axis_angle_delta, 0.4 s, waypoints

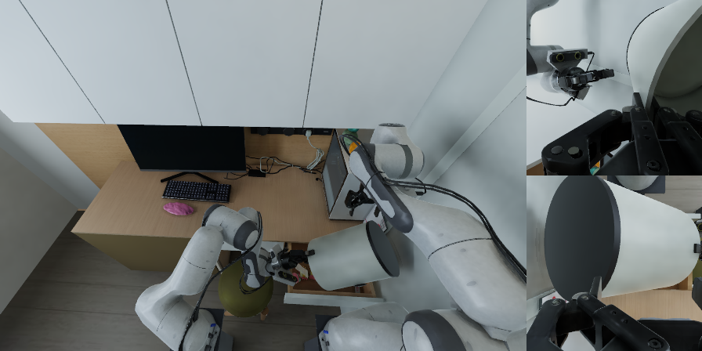R 337 -339 421, -32 0 -95, 0 100 0, 87. L 282 -186 180, 2 -70 71, -1 -71 -70, 9. Camera -79 2 1111, 66 5 -75, 5 -100 -2

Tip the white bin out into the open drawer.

right position: 0.0 0.1 0.0; rotation: 0.65 0.52 -0.55 0.3
left position: -0.5 0.5 3.0; rotation: 0.98 -0.16 -0.07 7.0; gripper: 0.0
